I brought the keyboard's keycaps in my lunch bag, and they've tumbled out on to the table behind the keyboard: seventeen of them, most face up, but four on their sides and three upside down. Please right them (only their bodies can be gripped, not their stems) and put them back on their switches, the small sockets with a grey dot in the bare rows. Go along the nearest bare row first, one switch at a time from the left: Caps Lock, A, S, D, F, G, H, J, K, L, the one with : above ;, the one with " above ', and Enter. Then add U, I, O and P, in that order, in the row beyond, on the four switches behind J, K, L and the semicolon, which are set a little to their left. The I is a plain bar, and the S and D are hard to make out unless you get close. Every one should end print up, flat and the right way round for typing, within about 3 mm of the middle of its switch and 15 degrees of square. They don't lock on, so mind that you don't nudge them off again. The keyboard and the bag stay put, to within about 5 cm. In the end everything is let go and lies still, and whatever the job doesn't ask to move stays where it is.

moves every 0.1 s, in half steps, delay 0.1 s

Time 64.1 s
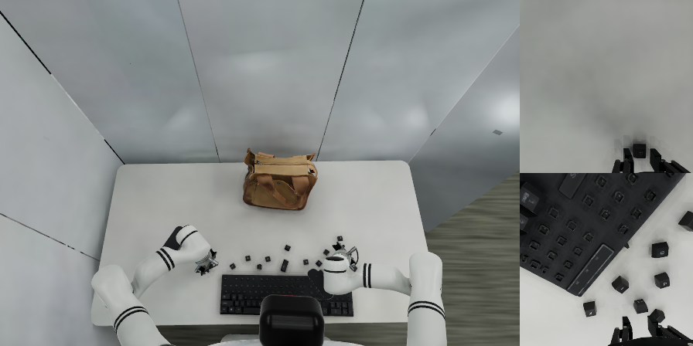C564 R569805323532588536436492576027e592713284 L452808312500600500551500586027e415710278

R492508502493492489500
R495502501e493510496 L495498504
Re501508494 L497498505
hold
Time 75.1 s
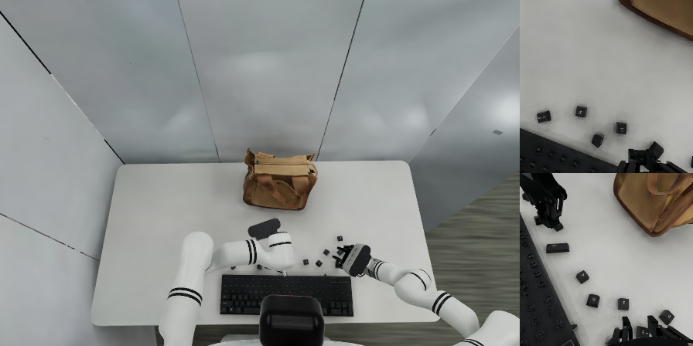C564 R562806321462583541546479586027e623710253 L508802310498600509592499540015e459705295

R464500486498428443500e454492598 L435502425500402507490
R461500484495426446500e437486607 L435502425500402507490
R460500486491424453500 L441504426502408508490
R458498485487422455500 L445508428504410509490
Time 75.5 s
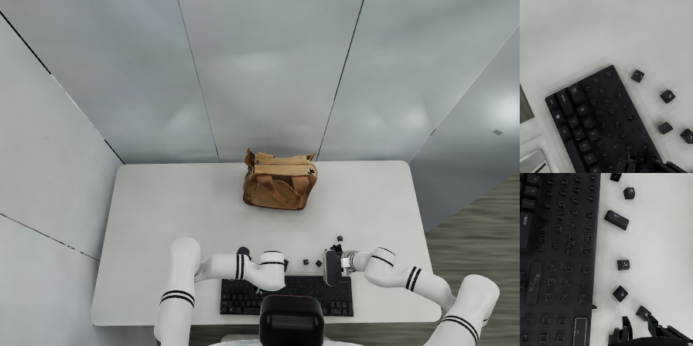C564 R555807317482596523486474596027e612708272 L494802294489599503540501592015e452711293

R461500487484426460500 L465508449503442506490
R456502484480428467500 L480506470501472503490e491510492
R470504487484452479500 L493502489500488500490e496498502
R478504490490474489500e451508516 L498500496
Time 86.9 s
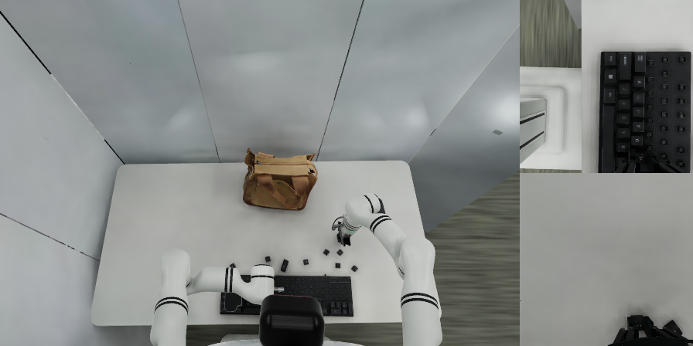C564 R568811335500600500513500401014e585704291 L498806285500600500502500600014e446718287

R500500500500500500493
hold
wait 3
R491488492 L501500498500500500514
R480476486500502500490 L501500498500500500505
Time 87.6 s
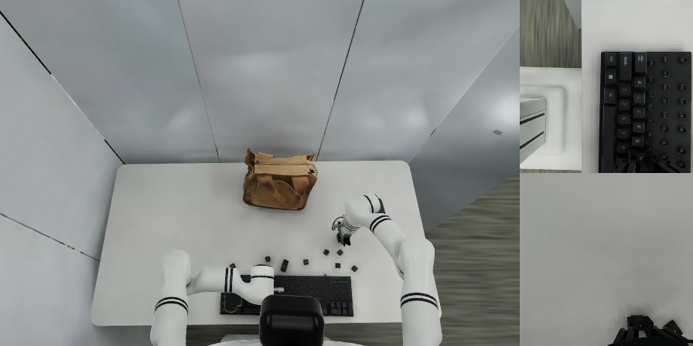C564 R567811335500600499513500401014e585703292 L498806285500600500502500600016e446718287

R457458463501504498490 L500494500
R434448443501506498490 L500488500
R415464432500504500490 L496482514501500494500
R417486433502504497490 L495478529500500488500
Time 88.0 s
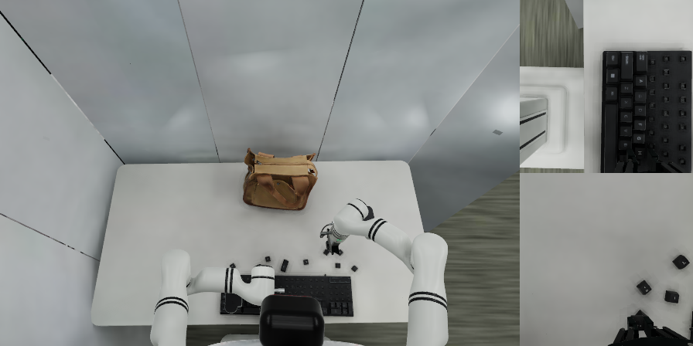C564 R554803325499600499508499400014e589698292 L499805285501600500503500600020e444718287

R404498426501502498490 L485488565499500474508
R400500425500502500490 L481496591499500458508
R401500424500502500490e442526503 L468512606498494455506
R400500421500502500490e431532499 L472520599497492457500
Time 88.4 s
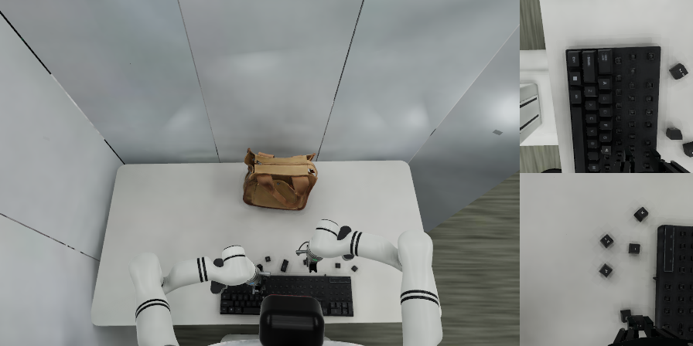C564 R535802310500600500503500400014e581698294 L497803298524597498507500600026e429715284

R397500419500504500490 L481520568498492471500
R396500421 L490516536498494483500
R398502422500500500490 L500508512498498492500
R404506426500504500490 L501502503
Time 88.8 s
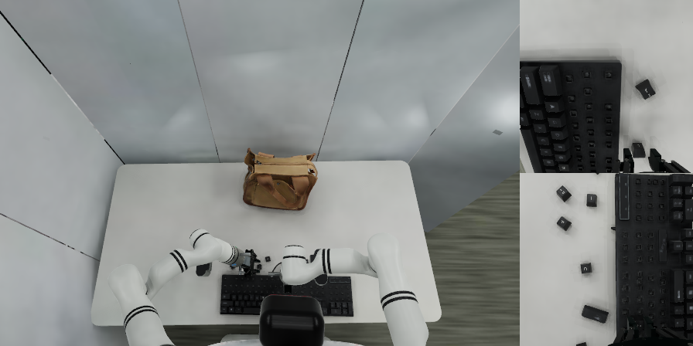C564 R515802294500600500499500400014e566703293 L494807310541591498505500600027e421716279

R435506448 L504498500
R463506469
R488504493
R495500497
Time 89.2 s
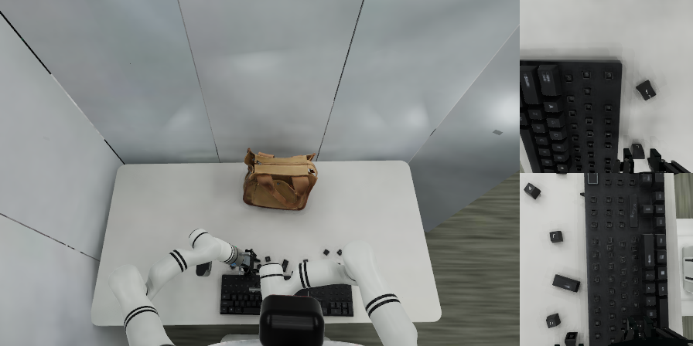C564 R503803285500600500498500400014e554705291 L494807310542591498504500600027e421716278

hold
hold
R499504502
R500508500
R500512500
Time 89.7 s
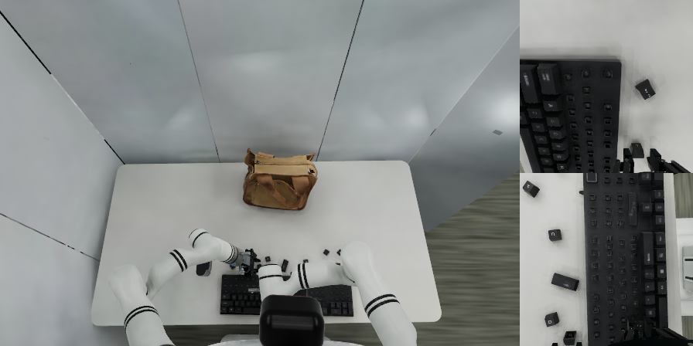C564 R503804285500600500498500400014e553706290 L494807311542591498504500600027e421716278

R501514498
R499512497e492492502
R499510495e491488504
R499502502500500500505
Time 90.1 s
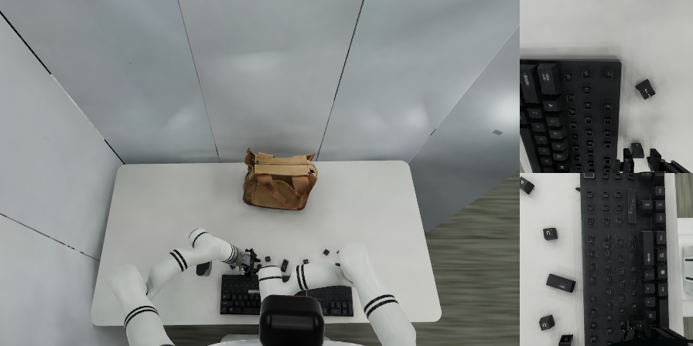C564 R503806284500600500498500400014e553706290 L494807311542591498504500600027e421716278

R501500503
hold
hold
hold
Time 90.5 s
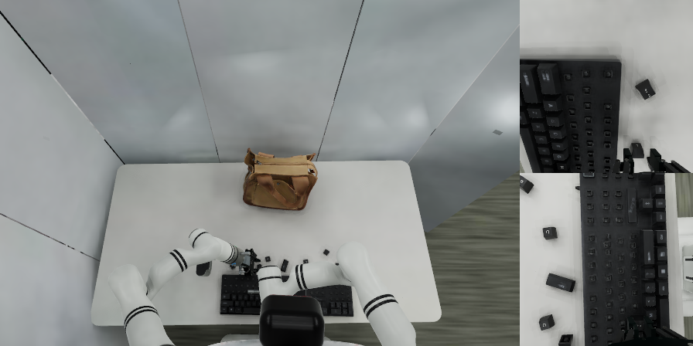C564 R503807284500600500498500400014e552705290 L494807311542591498504500600027e421716278

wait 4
R499500502500500500514
R499500502500500500505
R500494500
R500488500
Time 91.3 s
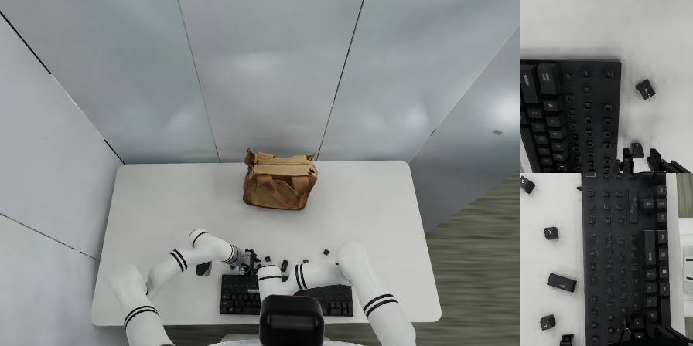C564 R503806285500600500498500400021e552705290 L494807311542591498504500600027e421716278

R514482504500504500500
R529480510500508500500e527474518
R567488523500520500507e563478523
R596496538500530500507
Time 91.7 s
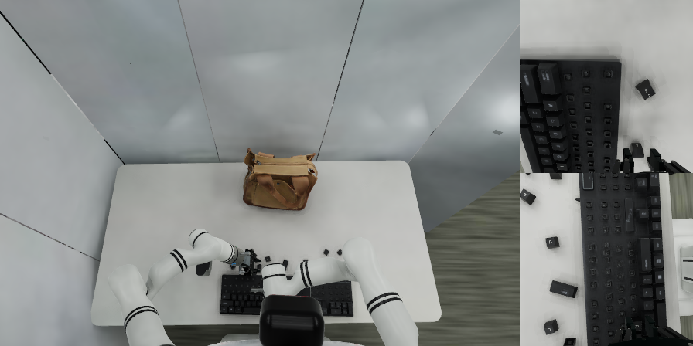C564 R507803285500600499494499400020e557702292 L494807311542591498504500600027e421716278

R618502544501534498505
R618500544501534498500
R619500542500534500500e620504485
R619502542500536500500e620506473
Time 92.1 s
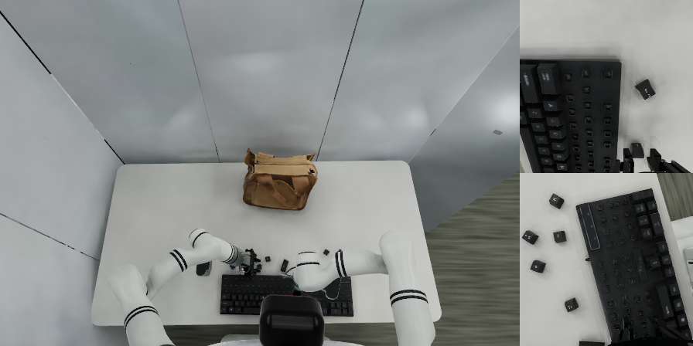C564 R528803293500600500472500404025e578699294 L494807311542591498504500600027e421716278

R625504536499536497500
R622500537501536498500
R618500539500536500500
R621500538500534500500
